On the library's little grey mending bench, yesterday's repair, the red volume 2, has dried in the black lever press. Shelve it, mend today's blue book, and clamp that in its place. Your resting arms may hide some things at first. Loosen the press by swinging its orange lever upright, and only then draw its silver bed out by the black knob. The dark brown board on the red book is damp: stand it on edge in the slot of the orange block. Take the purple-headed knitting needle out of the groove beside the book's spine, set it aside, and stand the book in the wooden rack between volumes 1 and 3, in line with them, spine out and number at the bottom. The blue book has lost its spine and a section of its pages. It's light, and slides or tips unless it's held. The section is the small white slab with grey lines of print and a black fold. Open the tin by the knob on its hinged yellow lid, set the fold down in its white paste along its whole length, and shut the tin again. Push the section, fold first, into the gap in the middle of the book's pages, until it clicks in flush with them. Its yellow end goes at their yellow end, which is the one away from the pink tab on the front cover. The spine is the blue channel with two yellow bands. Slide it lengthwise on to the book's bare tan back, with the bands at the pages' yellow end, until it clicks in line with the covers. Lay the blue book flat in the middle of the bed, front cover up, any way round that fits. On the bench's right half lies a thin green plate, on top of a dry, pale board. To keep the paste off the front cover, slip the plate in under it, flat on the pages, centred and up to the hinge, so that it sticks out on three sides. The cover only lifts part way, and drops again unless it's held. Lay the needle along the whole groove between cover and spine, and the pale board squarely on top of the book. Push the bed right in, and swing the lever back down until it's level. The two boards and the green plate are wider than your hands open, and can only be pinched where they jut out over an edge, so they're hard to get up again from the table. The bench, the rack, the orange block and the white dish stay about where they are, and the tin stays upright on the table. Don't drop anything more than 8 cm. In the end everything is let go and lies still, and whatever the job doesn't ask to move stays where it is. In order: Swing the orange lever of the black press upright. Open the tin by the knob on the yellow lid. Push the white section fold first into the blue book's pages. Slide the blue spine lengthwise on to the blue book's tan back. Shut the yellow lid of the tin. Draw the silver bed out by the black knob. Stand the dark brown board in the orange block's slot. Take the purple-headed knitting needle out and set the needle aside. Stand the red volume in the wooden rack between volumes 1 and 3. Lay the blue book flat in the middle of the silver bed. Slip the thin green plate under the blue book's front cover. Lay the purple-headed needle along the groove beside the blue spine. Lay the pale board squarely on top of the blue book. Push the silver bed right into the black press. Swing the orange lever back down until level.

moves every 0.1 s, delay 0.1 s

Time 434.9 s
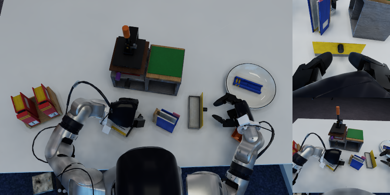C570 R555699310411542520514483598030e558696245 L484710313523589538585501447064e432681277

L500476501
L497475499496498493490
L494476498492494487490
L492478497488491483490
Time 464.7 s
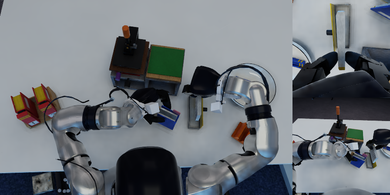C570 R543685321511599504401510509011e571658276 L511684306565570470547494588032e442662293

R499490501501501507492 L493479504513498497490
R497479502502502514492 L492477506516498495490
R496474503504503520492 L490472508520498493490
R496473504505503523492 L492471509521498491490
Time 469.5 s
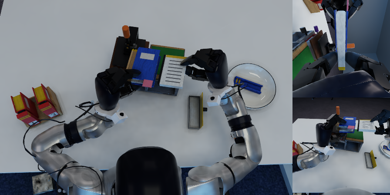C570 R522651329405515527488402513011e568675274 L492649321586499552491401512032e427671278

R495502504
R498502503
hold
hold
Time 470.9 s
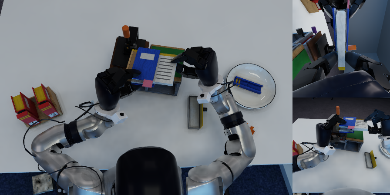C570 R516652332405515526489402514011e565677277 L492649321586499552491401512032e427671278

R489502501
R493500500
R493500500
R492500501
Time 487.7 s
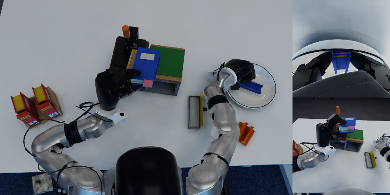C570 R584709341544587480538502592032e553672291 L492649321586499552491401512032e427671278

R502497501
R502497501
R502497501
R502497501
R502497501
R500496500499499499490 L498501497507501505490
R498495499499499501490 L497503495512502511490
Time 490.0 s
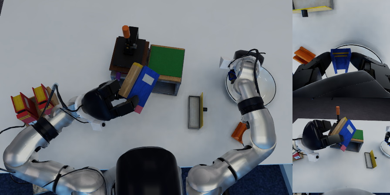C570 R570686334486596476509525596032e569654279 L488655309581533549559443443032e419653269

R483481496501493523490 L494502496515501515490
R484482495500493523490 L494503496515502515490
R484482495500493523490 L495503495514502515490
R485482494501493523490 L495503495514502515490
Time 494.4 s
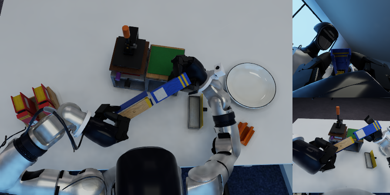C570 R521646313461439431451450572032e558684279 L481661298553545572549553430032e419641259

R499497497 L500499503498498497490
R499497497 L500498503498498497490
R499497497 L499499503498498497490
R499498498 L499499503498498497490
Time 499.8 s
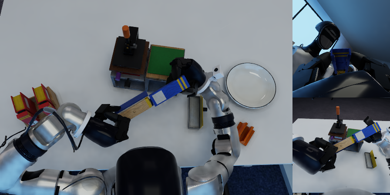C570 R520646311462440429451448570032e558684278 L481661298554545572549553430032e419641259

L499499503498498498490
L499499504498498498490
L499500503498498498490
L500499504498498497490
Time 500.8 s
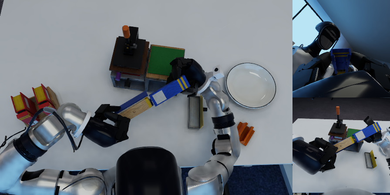C570 R521646311462440429451448570032e558684278 L481661298554545572549553430032e419641259

R499500499 L500499504498498497490
R497501498 L499499504498498497490
R495501497 L499499504498498498490
R495502497 L499499504498498498490
R494502497 L499499504498498498490
R494503498 L499499504498498497490
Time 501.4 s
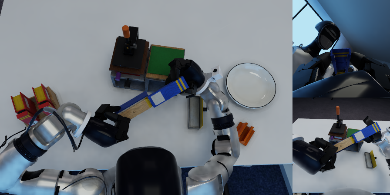C570 R519646310462440429451448570032e558685278 L481661298554545571549553430032e419642259

R493503498 L499499504498498497490
R493504497 L499499504498498498490
R494504498 L499499504498497498490
R495503498 L499499504498497498490
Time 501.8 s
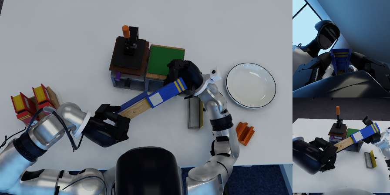C570 R518646309463440430452448570032e558686278 L481661298554545571549552430032e419642259

R496503499 L500499504499498497490
R496503499 L500499504499498497490
R496504499 L500498504499498497490
R496504499 L500498503499498498490
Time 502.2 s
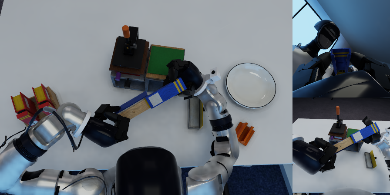C570 R518646309462440430452448570032e558686278 L481661298554545571549552430032e419642259

R496503499 L500498503498498498490
R496503499 L500498504498498497490
R496504499 L500499504498498497490
R496504500 L500498504498498497490
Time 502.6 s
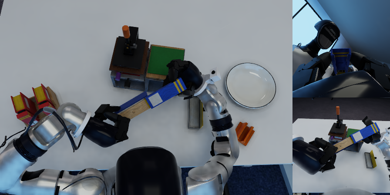C570 R518646309462440429452447570032e558686278 L481661298553546571549553430032e419642259

R496504499 L500498504499498497490
R496504500 L500498504499498497490
R497504500 L500498504499498497490
R498505501498499497490 L500498504498498497490
R499506502497499497490 L500498504498498497490
R499506503497499497490 L500498503499498497490
R499506503 L500499503
R499505502 L500499503
R499505501 L499499503
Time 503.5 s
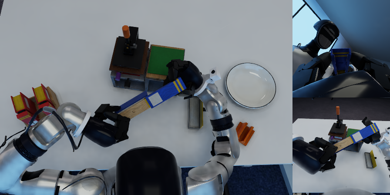C570 R518646310462439430451450571032e558685278 L481661298554545571549552430032e419642259

R499504501 L499499503
R499504501 L499499503
R499504500 L499499503
R498504500 L499499503
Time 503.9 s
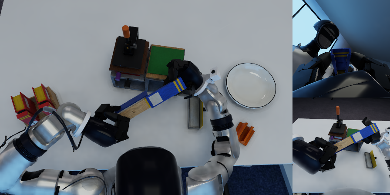C570 R518646310462439430451450571032e558685278 L481661298554545571549552430032e419642259

R498504500 L499499503
R498504500 L499499503
R498504500 L499499502
R499504500 L500500502
R499504499 L500499502
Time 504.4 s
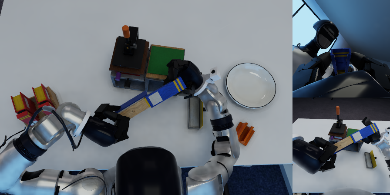C570 R518646310461439431451450572032e558685278 L481661298554545571550550430032e419642259

R499504499 L500499502
R499503499 L500499502
R497504499 L500499502
R495504498 L500499502
R494504498499499498490
R493504496499498497490
R492504496499498497490
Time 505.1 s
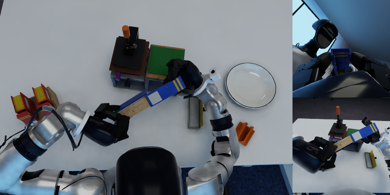C570 R518646310461439432452450572032e558686278 L481661298553545571551550430032e419642259

R492504496499498497490
R492505496499498498490
R493505496499498498490
R494505497499498498490
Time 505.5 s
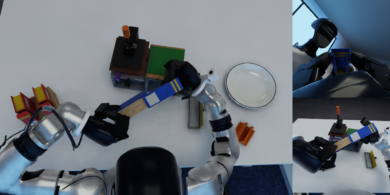C570 R516646310460439432451451572032e558686277 L481661298553545572551550430032e419642259

R496505498499498498490
R497505498
R497504498
R497504498
R497504498
R497504498
R497504498
R497504498
R498504498
R498504499
R498504499
R498504499
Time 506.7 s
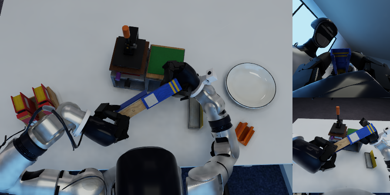C570 R515647309460439432450452572032e558686277 L481661298553545572551550430032e419642259

R498503499
R498503499
R498503499
R498503499
R498503499
R499503499
R499503499
R499502499
R499502499
R499502499
R499502499
R499502499
R499502499
R499502499
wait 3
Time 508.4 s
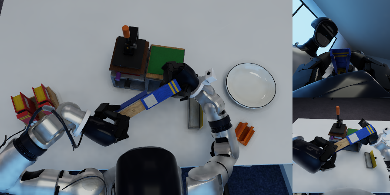C570 R515647309460439432449453572032e558686277 L481661298553545571551550430032e419642259

hold
R498500499
R495501498
R492502496501500500490
R490502495
R493501497
R494501497
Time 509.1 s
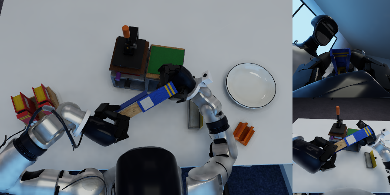C570 R512648308460439431449453571032e557687277 L481661298553545571551550430032e419642259

R494501497501501501490
R494501497
R495500498
R496500499
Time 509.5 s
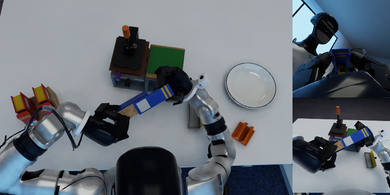C570 R510649306461439431449452571032e556688277 L481661298554545572551550430032e419642259

R498500500501501500515
R499499500501501500515
R500499501500501500513
R501499501500501501509
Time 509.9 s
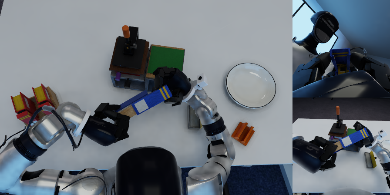C570 R509649306461440430448452571035e555689277 L481661299553544572551551431032e419642259

R501498502500501501507
R501498502500501501505
R501498502500502501505
R501498502500502501505
R501498502504506495500
R501497503509510489500
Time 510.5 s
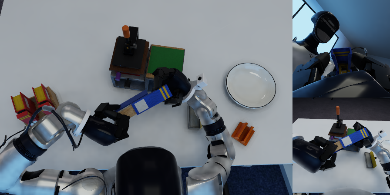C570 R509649305460441430447452570038e556688276 L481661299553544572551551431032e419642259

R502497503512513485500
R502495503513513485500
R503495503513514485500
R503494503513514485500
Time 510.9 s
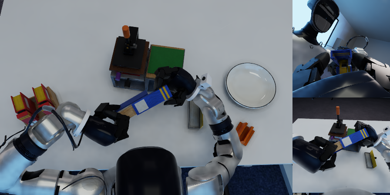C570 R509650305443459428446453570039e560684276 L481661298553545572551551431032e419642259

R503494503513514486500
R503494503514514486500
R503494503514514486500
R503494503514514485500
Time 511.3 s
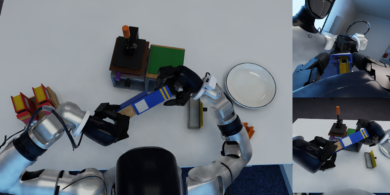C570 R509650305428483432446453570039e565679276 L481661298553545572551550430032e419642259

R503493504514513486500
R503493504514513486500
R503493504514514486500
R504493504514514486500
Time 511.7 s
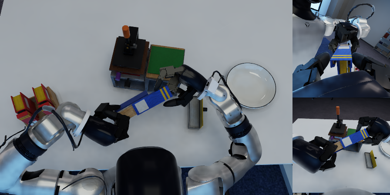C570 R508650304420508441445453569039e568673275 L481661298553545572551551430032e419642259

R504492504514514486500
R505492505515514486500
R504492505511510492500
R504492506506507498500
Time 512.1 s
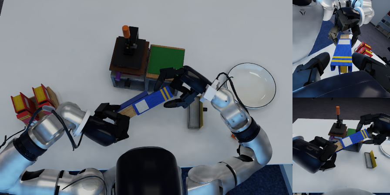C570 R509650304417532454444454569039e571667273 L481661298554544572551551430032e419642259

R504492506503504502500
R504492505503504502500
R504491505504503502500
R504491505504503502500
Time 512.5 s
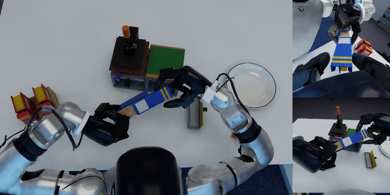C570 R509650304417534456444454569039e572666273 L481661298553545572551551431032e419642259

R504491505503503503500
R504491505503503503500
R504491505503503503500
R504492505503503503500
R504491505503503503500
R504491505503503503500
R504491505503503503500
R504492506503506507500
R503492506503509512500
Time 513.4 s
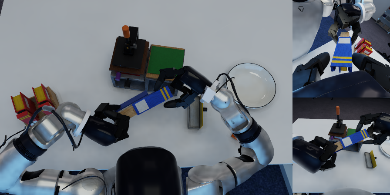C570 R509650304417534457445454569039e572666273 L481661298553544572551551431032e419642259

R502493504503507510460
R501491502504504506460
R502491502503502504472
R502492502503501503472
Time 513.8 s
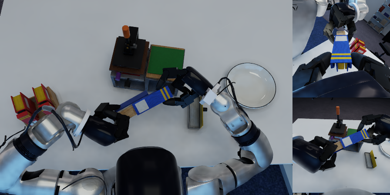C570 R509651305412529462452450572031e572668271 L481661298554544572551550431032e419642259

R502492502503501503472
R499493500502501503490
R497493499502501503490
R492495497502501503490
R488496495502500503490
R484498493
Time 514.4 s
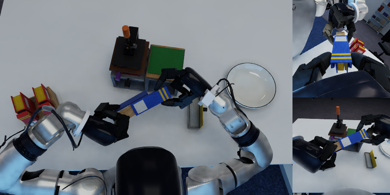C570 R507651305412529463453449572031e572668272 L481661299553545572552551431032e419642259

R484498493
R489498495
R491498496500500502490
R491498497
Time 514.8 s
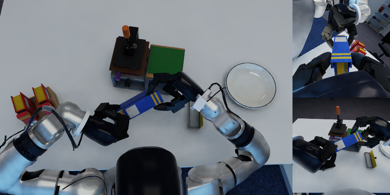C570 R502651302412529463453448571031e571669274 L481661299553545572551551431032e419642259

R491498497
R493498498
R494498498
R494498498
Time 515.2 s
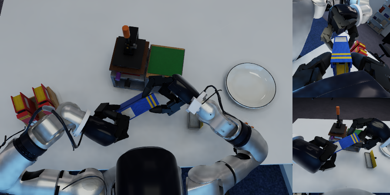C570 R499652301412529462452449571031e570669275 L481661298553545572551551431032e419642259

R495498499
R496498499499500501490
R496497500
R497497500
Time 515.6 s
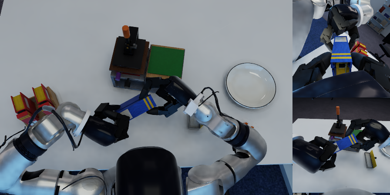C570 R498652300412529462452449571031e569669276 L481661298553545572551550430032e419642259

R499497501
R500497501
R500497502
R500497501
R500497501
R501496502
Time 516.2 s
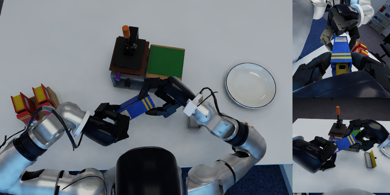C570 R497652299412530462452450572031e569669277 L481661298553545572551550430032e419642259

R501496502
R501496502
R501496502
R501496502
R501496502
R501496502
R500500499499499501528
R498504496498498500528
R503502498498498500525
R509499502499499500515
